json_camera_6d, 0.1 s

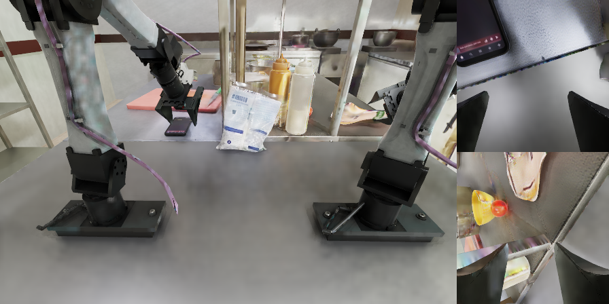R 444 -125 666, 17 0 99, 32 95 -5, 51. L -149 -105 734, 23 52 82, 94 10 -33, 86. Camera 339, -2 -86 -50
{"right": {"position": [0.444, -0.125, 0.666], "rotation": [0.933, -0.324, -0.158, 0.320, 0.946, -0.051], "gripper": 0.051}, "left": {"position": [-0.149, -0.105, 0.734], "rotation": [0.257, -0.846, 0.468, 0.939, 0.104, -0.328], "gripper": 0.086}}

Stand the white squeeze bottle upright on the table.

{"right": {"position": [0.410, -0.146, 0.644], "rotation": [0.811, -0.571, -0.126, 0.574, 0.819, -0.018], "gripper": 0.087}, "left": {"position": [-0.126, -0.092, 0.691], "rotation": [0.328, -0.865, 0.380, 0.892, 0.152, -0.425], "gripper": 0.087}}
